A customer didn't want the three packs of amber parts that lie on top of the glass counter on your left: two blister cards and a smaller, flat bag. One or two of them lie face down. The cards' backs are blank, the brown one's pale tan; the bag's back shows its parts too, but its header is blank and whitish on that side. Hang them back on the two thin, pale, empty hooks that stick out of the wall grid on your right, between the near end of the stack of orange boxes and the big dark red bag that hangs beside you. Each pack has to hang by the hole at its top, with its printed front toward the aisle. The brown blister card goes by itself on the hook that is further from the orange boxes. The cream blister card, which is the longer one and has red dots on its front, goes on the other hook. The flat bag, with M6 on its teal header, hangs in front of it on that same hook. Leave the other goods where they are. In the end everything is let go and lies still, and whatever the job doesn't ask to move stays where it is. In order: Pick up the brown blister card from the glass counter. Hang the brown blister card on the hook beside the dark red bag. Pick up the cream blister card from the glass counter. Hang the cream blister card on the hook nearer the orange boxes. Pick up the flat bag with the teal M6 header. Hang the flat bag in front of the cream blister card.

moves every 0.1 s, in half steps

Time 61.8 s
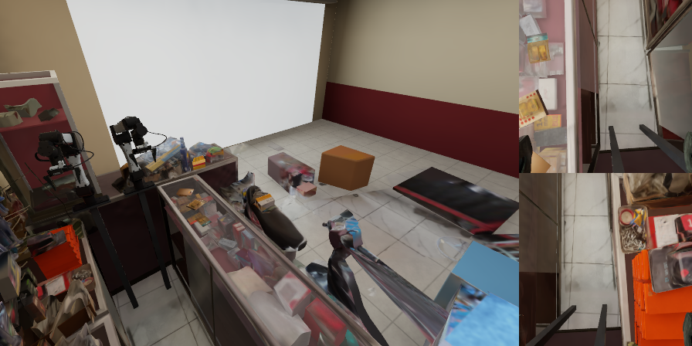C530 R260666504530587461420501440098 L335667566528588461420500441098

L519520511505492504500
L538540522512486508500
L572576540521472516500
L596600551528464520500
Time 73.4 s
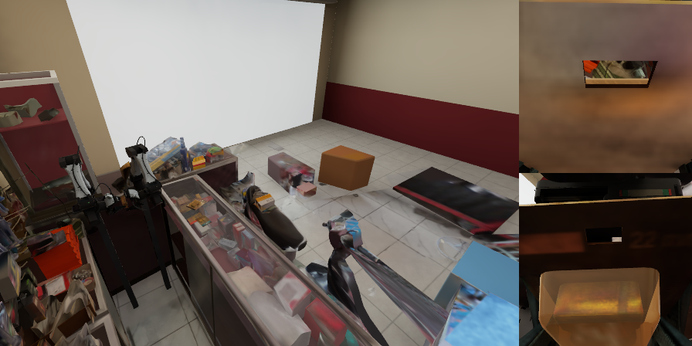C530 R291726552562531572546560435058 L290730553411534468454439564089

R503490497
R504492495495502496490
R504492495
R504492495
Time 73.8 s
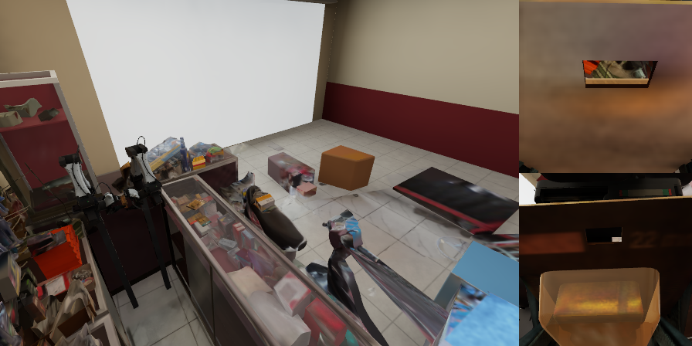C530 R291725552562532572546559434058 L290730553411534468454440565089

R503494497 L499502502506500501490
R503496497 L499504502506500501490
R503496497 L499504502506500501490
R503496497 L499504502506500501490
R503496497 L499504502506500501490
R503496497 L499504502506500501490
R503496497 L499504502505500503490
R503496497 L499502502505500503490
R503496497
R503496497
R503496497 L499502502505500503514
R503496497 L499502502505500503510
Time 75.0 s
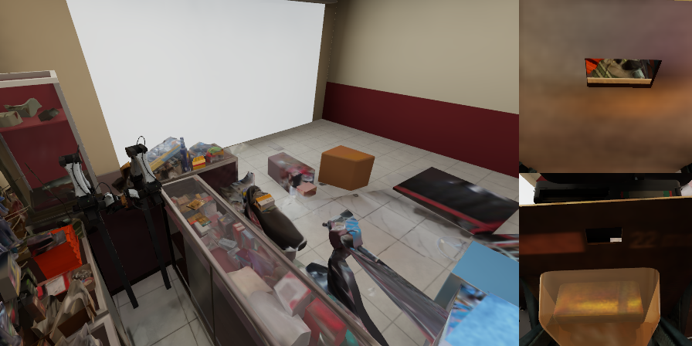C530 R291725551563531571546559434058 L290730554411534469454437562094

R501496498 L499502502502500501507
R495506502 L501502498490502498500
R495510502 L502502496486504496500
R495510502 L501502498486504496500
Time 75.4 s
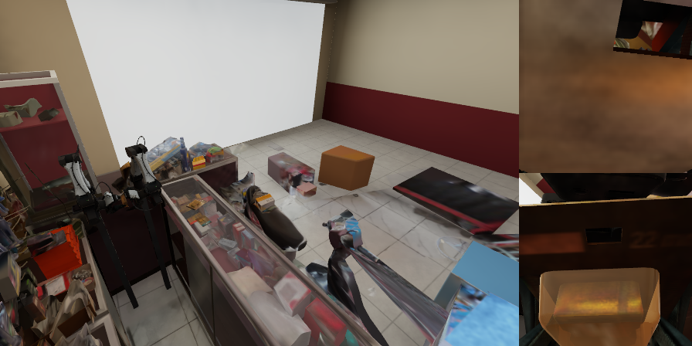C530 R292723551564530571547558433058 L290730554411534470454434560098

R495510502 L516496503486504496500
R495510502 L531488505488502497500
R488504492 L560492519492506490500
R477504483499498506490 L587498531493508477500
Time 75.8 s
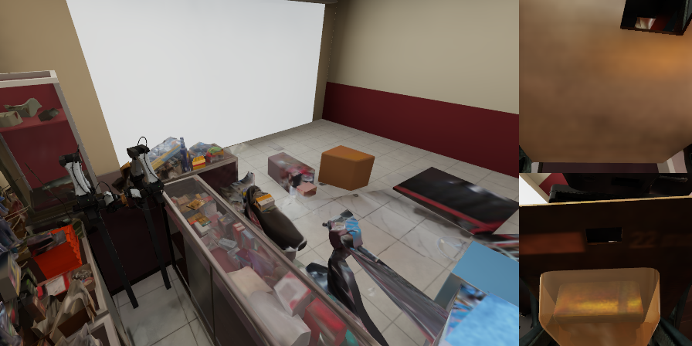C530 R292722551564529571548558434058 L294729556410534472456434560098

R449488463495516524490 L616536549497520450492
R424474450492532542490 L628568566504534429492
R404462451490552559490 L641586576515536419485
R392466461497568573490 L651584583524534414488
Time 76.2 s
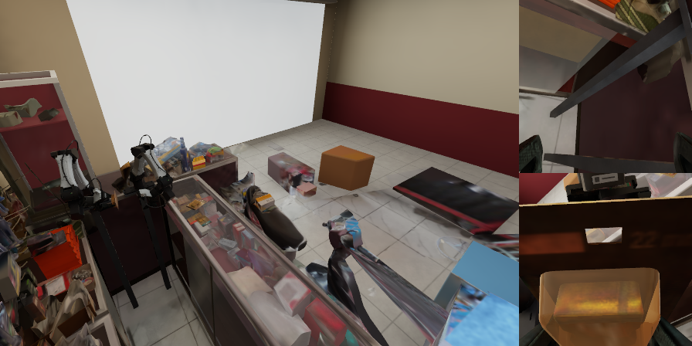C530 R282715541572544553526554420058 L313739565424563484444449566082

R386490470507582580490 L664572584532526416494
R385506471514590579490 L670560585537520416500
R385518473519598575490 L679544585540512417500
R382524474517604567490 L683532586542504418500
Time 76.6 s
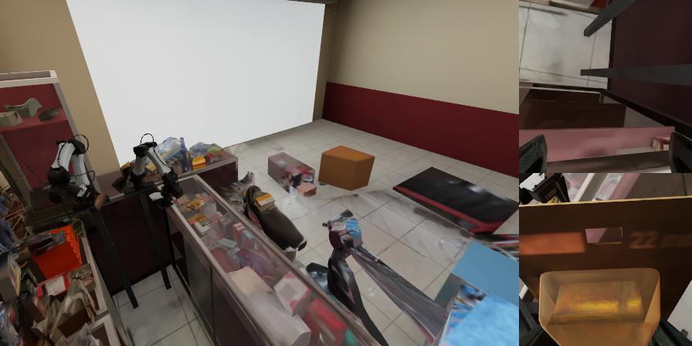C530 R266710533571568516472549417058 L338751577457590504432465565079

R379528480515608562490 L685516590544498419500
R377530481513610557490 L683506595546492420500
R374532486510614551490 L680492602549486421500
R370534491508616545490 L676482610550482424500
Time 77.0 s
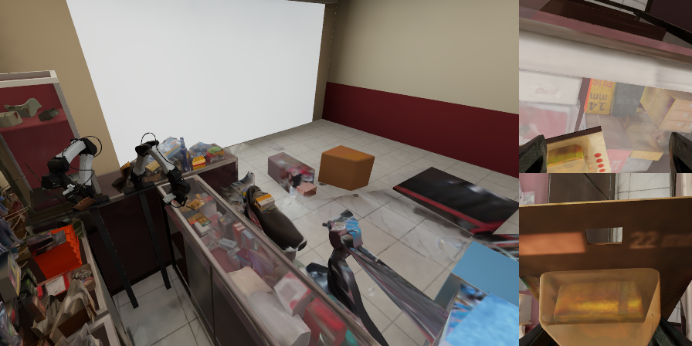C530 R249710529552583480424534444058 L365755589498597523420484557079

R366532494505618542490 L643492596544482437500
R362530494499618539490 L614502581536484451500
R359530501497620536490 L566514552524490471500
R355528508491620533490 L538518533516492485500
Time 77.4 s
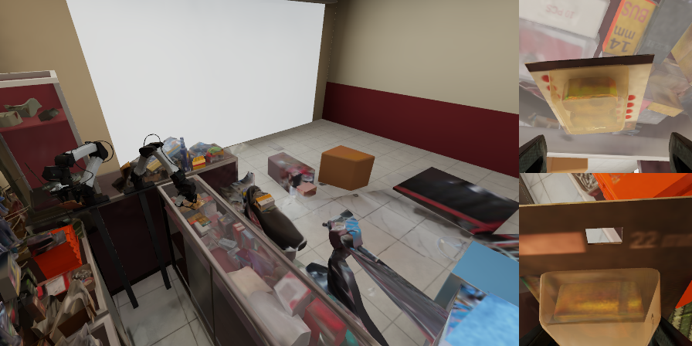C530 R231711528518586452402516491058 L380758599517590540414494551079

R353524518487620534490 L522508519507494490500
R352522524483620532490 L521500512502496492500
R353520533477622531490 L518492508500496491500
R353518542472622531490 L516492508501498494500
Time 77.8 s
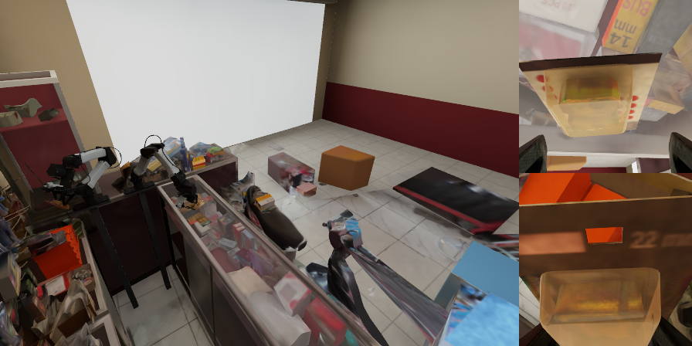C530 R213712529478577440409506541058 L381759600518589542414494550079

R366518542477610527490 L515494507500498496500
R378518541480598524490 L515494507498498495500
R401522529491574516490 L515494507
R419526522498556510490 L511494505
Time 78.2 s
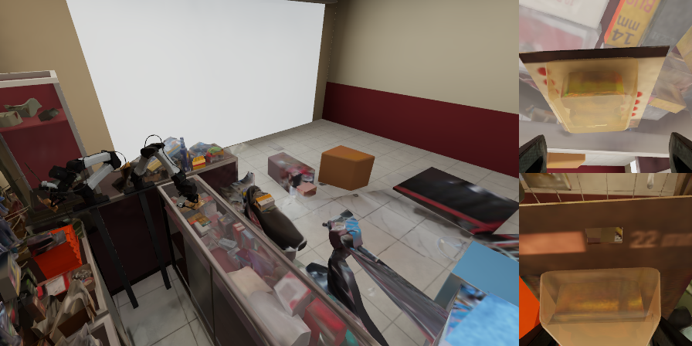C530 R197714531449567446432506573058 L382759601519589542413496549079

R447524520504538506490 L506494501
R468524521507524503490 L505494498
R478518519507520503490 L505496498
R479512517505518504490 L506496496
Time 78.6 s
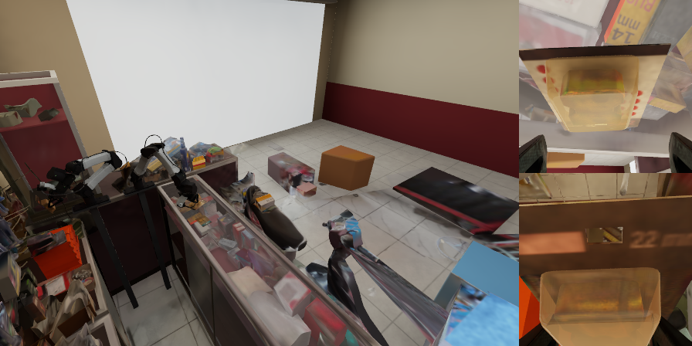C530 R194715532445567450436506577058 L382759601519589542413496549079

R479512517505518504490 L503496497
R480512515505516504490 L503496497
R483510514505514504490 L503496497
R488506512503512503490 L503496497
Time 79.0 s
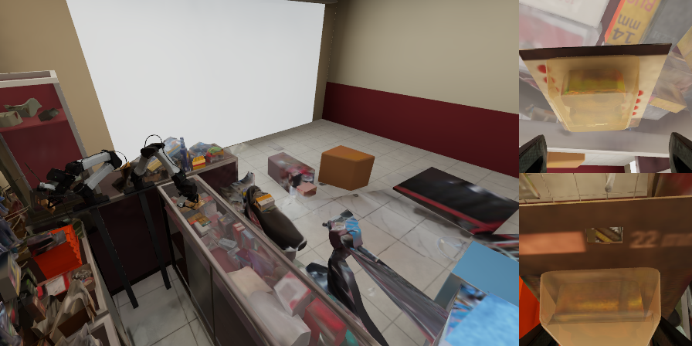C530 R193716533442567453440504580058 L382759601520589542413496549079

R491502509501508503490 L503496497
R496500505 L503496499
L501496498
hold
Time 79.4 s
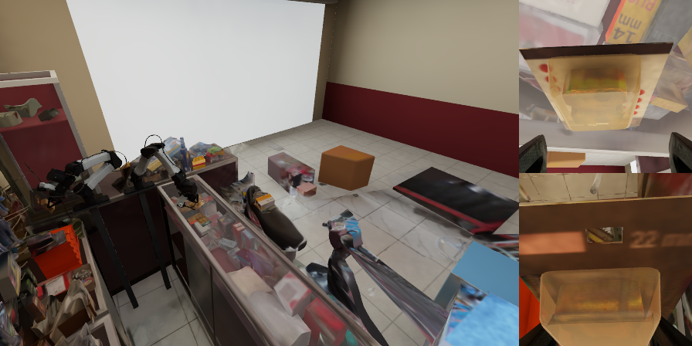C530 R192717534440566455442503582058 L382759601520589542413496549079

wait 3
R494504493501500498490 L506506496499498497500
R489506486 L513512495498498495500
R489510482504498495490 L511524494
R491516481506494492490 L503536499
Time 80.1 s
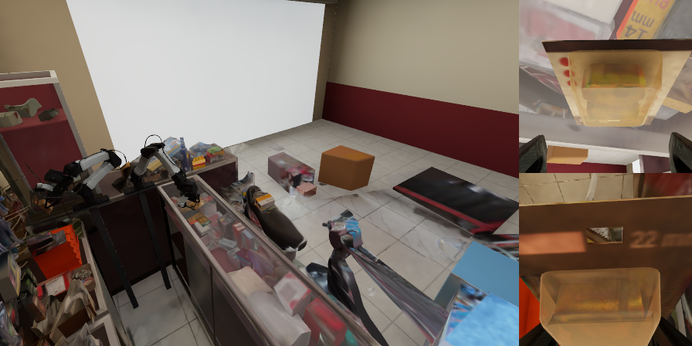C530 R189717532438566457445503584058 L385759600524588540413501549079

R492514479506492492490 L492548503
R493514477503492493490 L485558504501498507500
R496514476503490493490 L482560505503500508500
R496514476503492493490 L480562506503500508500
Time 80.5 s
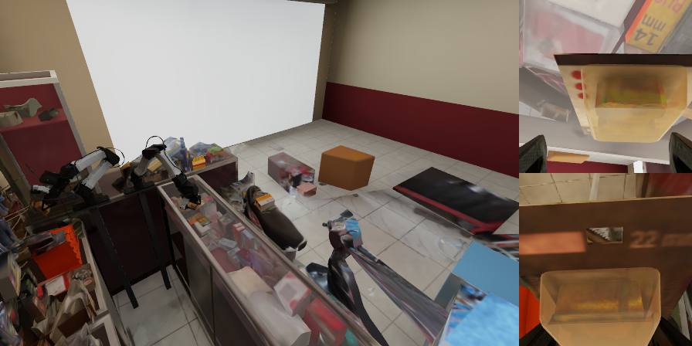C530 R186718529440568458446504584058 L387762599527588539413504549079

R498514481505492494490 L474554508504498511500
R499510484503492493490 L469546510505498513500
R498506486503492495490 L471544511503498512500
R498504486502492496490 L471544511503498512500
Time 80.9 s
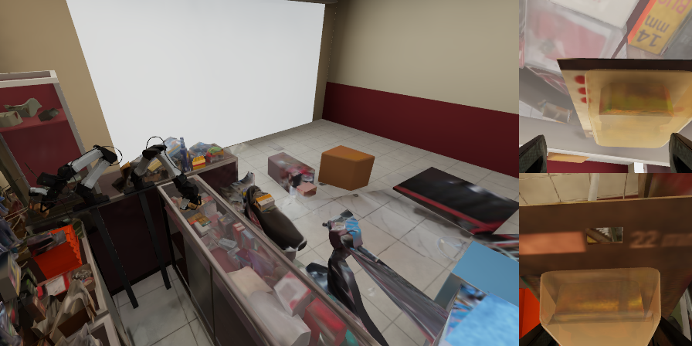C530 R185721528442571460446503584058 L388763599527588539413505549079

R500500485499492497490 L469546510503498512500
R503496488498492499490 L471544511503498512500
R504496491498492499490 L471544511503498512500
R504496491498492499490 L471544511503498512500
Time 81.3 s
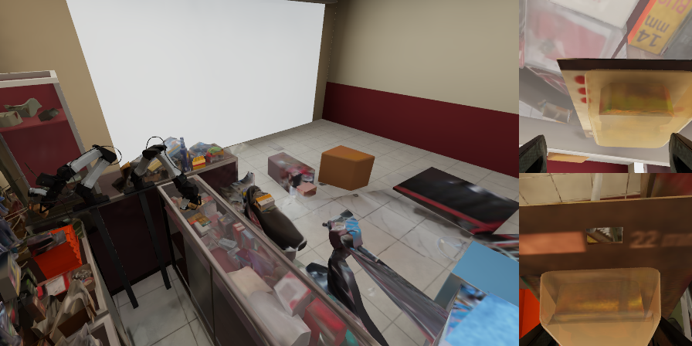C530 R184721527442571460445503584058 L388763599527588539413505549079

R504496491498494499490 L471544511503500512500
R504496491498494499490 L471544511503500512500
R503496493 L471544511503498512500
R503496493 L469544510503498512500
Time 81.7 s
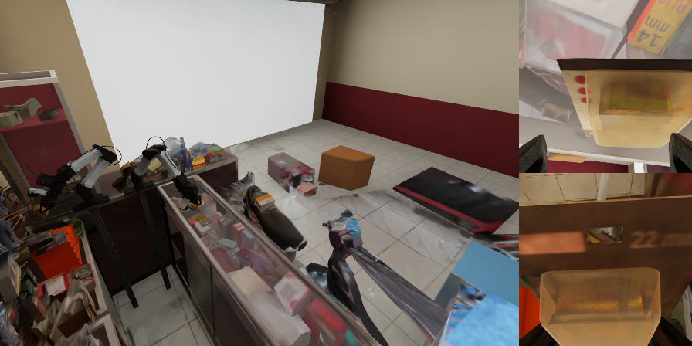C530 R185721527443571459444503583058 L388763599527588539413505549079

R502496496 L471544511503498512500
R502496496 L472544509503500512500
R501496498 L471544511503498512500
R499496497 L471544511503498512500
R499496497 L471544511503498512500
R499496497 L471544511503500512500
R501496498 L472544509503498512500
R499496497 L471544511503498512500
R498496499 L471544511503498512500
R497496501 L471544511503498512500
R500500500 L500500500500500500500
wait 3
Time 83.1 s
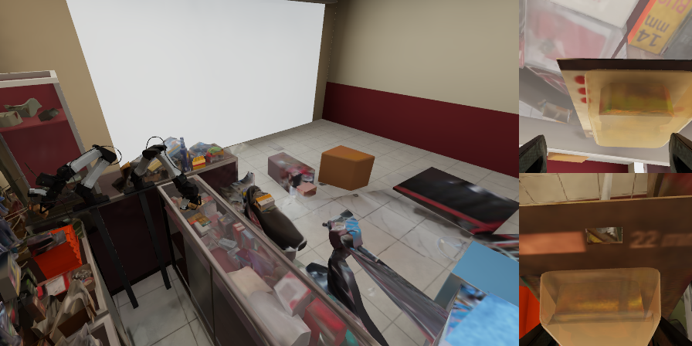C530 R185721527444571458443504582058 L388763599527588540413505549079

R498496499 L489500504500500504511
R498494499498502504490 L481496507503500508511
R498494499 L473498510502500510514
R497496501 L473498510502498510508
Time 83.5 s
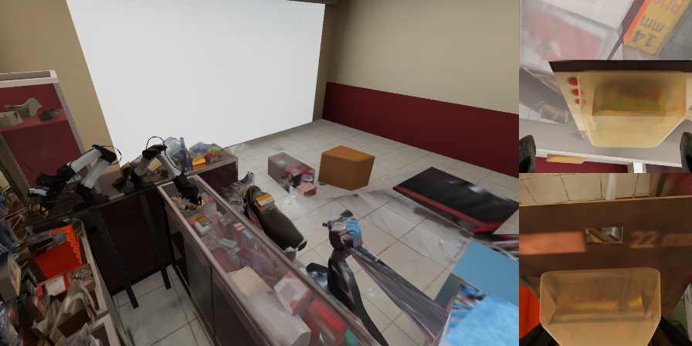C530 R185721526444571458443504582058 L386763600525588540413502549095

R497498503 L479504508501498507500
L484512506
L487522505
L484530506
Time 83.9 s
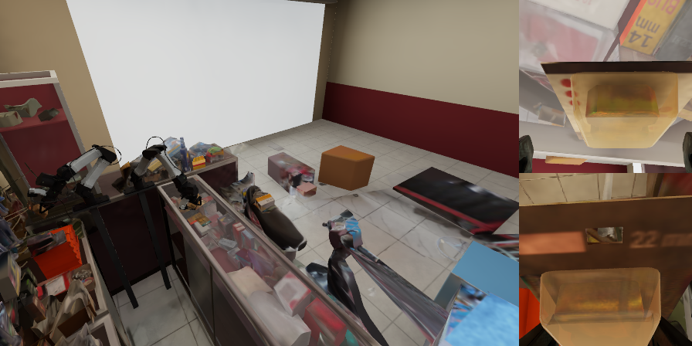C530 R185720526443571458444503583058 L386763600525588540413502549097

L481538507501500507500
L476546509502500510500
L476540509502500510500
L476530509501498507500
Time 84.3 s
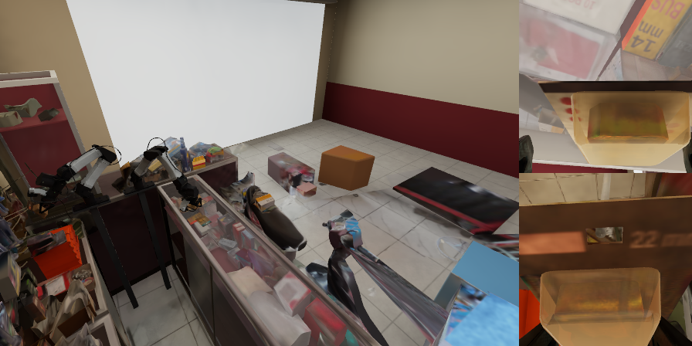C530 R185720526442570459444503583058 L386766600525588540413502549097

L479522508501498507500
L478520510501498507500
L476520509503500508500
L476520509503500508500
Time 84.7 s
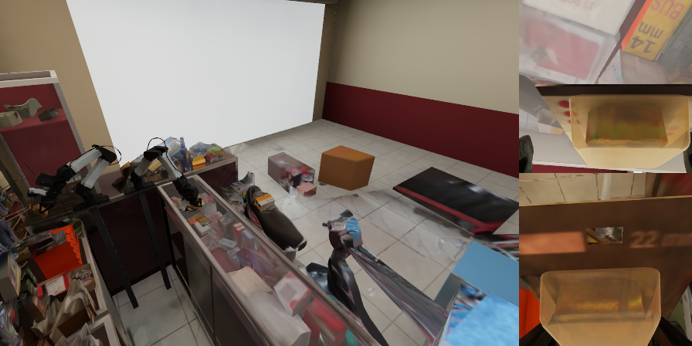C530 R185720526442570459444503583058 L386767600524588540413501549097

L481518507501500507500
L487512505
L495506502
hold
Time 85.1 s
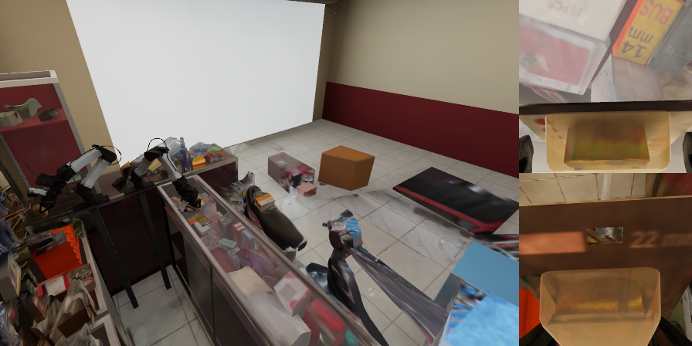C530 R185720526442570459444503583058 L384769601522589541413499549097

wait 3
R498502499
R495502497
R495504497501498498490
R493506497
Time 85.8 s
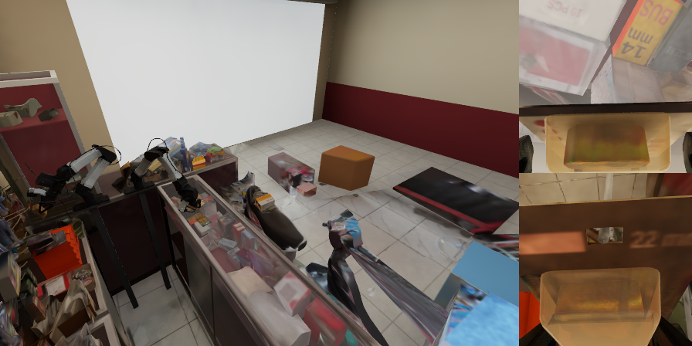C530 R184720526442570458444504583058 L384769601522589541413499549097

R492508494
R493506497
R496506498
R497504501
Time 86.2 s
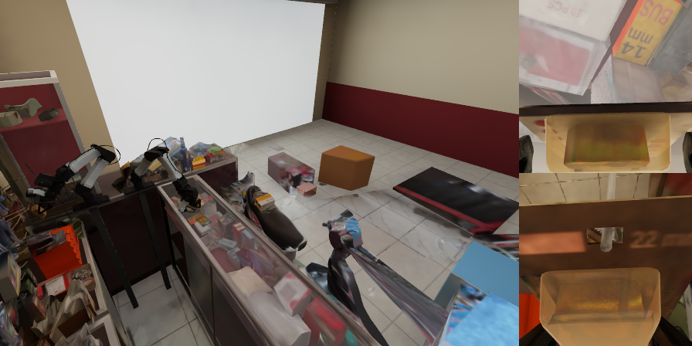C530 R184720525443570458444504582058 L384769601522589541413499549097

R497504501
R497504501
R497504501
R497504501
hold
